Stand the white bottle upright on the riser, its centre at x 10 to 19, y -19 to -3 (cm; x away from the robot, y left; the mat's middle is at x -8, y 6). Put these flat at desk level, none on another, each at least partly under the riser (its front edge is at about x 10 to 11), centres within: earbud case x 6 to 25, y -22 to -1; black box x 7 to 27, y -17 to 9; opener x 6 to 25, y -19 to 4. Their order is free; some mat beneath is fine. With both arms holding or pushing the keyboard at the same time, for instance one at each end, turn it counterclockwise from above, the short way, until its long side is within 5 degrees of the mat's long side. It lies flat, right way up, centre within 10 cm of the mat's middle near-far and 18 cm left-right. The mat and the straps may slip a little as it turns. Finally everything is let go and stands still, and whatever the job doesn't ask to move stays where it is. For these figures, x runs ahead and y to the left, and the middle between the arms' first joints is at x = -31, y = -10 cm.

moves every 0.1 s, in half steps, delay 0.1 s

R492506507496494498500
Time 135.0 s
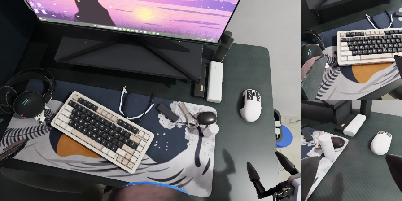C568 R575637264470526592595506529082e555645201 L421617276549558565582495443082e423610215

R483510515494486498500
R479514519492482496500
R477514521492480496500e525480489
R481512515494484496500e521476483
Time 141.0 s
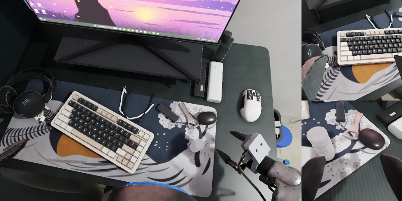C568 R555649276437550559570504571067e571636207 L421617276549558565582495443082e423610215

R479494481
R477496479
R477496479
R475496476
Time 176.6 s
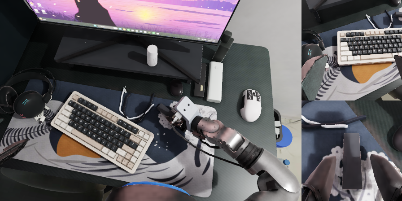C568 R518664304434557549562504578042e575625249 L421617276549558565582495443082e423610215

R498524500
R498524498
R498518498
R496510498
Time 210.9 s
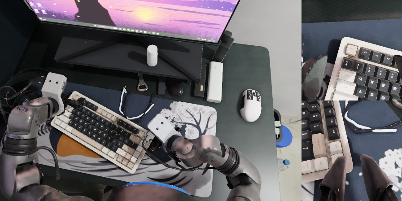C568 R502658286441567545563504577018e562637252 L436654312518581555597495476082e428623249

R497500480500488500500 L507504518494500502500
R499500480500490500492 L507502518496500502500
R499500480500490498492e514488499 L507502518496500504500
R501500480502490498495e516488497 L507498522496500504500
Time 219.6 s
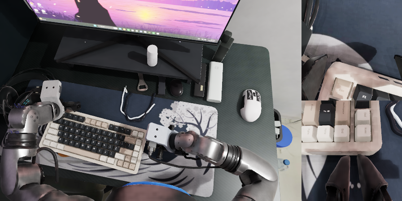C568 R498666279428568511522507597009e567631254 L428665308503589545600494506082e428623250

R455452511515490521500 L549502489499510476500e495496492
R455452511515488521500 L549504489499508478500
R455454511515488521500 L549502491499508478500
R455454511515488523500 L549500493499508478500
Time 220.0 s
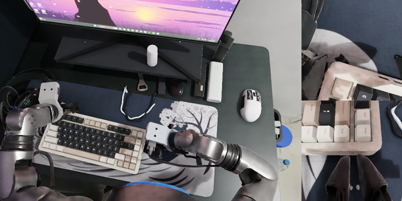C568 R498666280428568510520506598009e567631254 L427665306502589545600494508082e427622248

R457454509515490523500 L550500495499510478500
R457452509515492521500 L552500497499512478500
R457452509515492521500 L554500499499512476500
R457452509515492521500 L554500499499512476500
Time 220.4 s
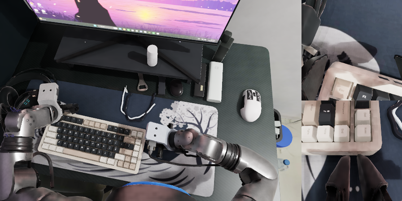C568 R498666280427568509518507598009e567630254 L426665306501589545599494509082e427622247

R457452509515492521500 L554500499499512476500
R457452509515492521500 L554500499499512476500
R457452509515492521500 L552500499499512476500
R457452509515492521500 L554500499499512476500
R461464508513494519500 L546506499499510480500
R468474506511494517500 L538512498499508484500
R472484504509494515500 L532516496499508486500
R474490502507494512500 L526520496499506490500
R482492501505496508500 L518512499498504492500
R492492500504498504500 L510502503500502496500
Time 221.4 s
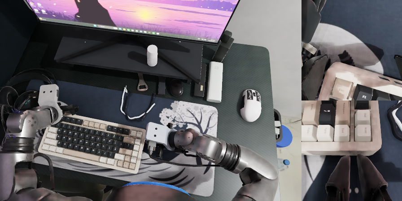C568 R498667280426567509517505598009e567630254 L425667305500589545599495510082e427622247

R498494498502500502500 L502496504500502498500
R504496498500500500500 L492492505502500502500
R504496498 L490492507
R516450499500500500517 L496446506514508505500
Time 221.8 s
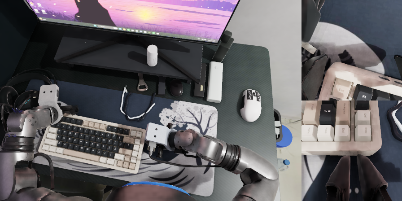C568 R498667280426567510517504598009e568630254 L425667305500590544599495509082e426621247

R524404495500500500517 L504404502524516505500
R530370494500500502526 L520372503532524500500
R529366490500498502518e515448511 L528364508534526496500
R519414491500500502509e505472508 L524406507524518495500
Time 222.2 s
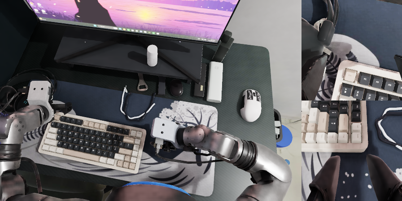C568 R502651280426567510517504598037e571623255 L425653305501584554600498500082e424616243

R508458495 L514452507512508497500
R502488500 L506484502
R502494504 L502494500
R500496504 L500496500
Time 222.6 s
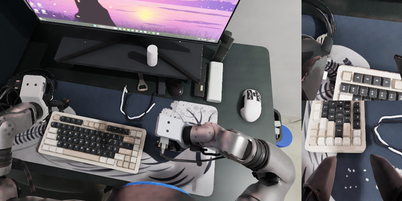C568 R504644279426567510517504598041e572620256 L427645306506580560600497494082e423612241

R500496504 L500496500
R500496504 L500496500
R500496506 L500494500
R500496506 L500496500
R500496504 L498496500
R500496504 L498494502
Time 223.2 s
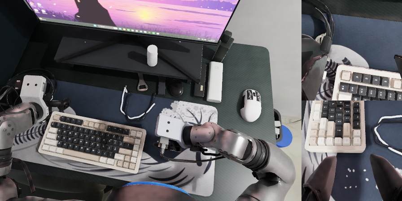C568 R504644279426567510517504598041e572620256 L427644306506580560600497494082e423612241

R500496504 L498496502
R500496504 L498496502
R500496504 L496496500
R500496504 L498496500
R500496504 L498496500
R500496504 L498496502
R500496504 L498496500
R500498504
L498498500
L498496500
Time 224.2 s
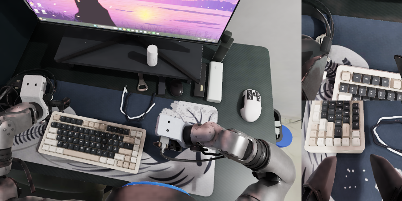C568 R504643279426566510517504598041e572620256 L427644306506580560600497494082e423612241

L498496500
hold
hold
hold
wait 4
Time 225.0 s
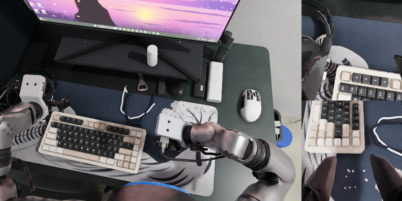C568 R504643279426566510517504598041e572620256 L427644306506579561600497494082e423612241

hold
hold
hold
hold
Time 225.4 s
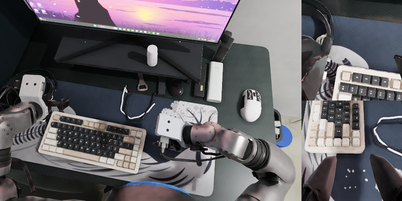C568 R504643279426566510517504598041e572620256 L427644306506579561600497494082e423612241

hold
hold
hold
hold
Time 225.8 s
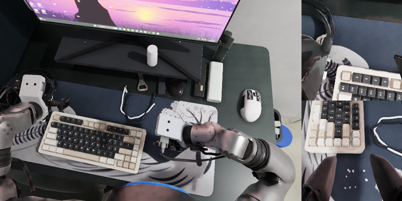C568 R504643279426566510517504598041e572620256 L427644306506579560600497494082e423612241

done
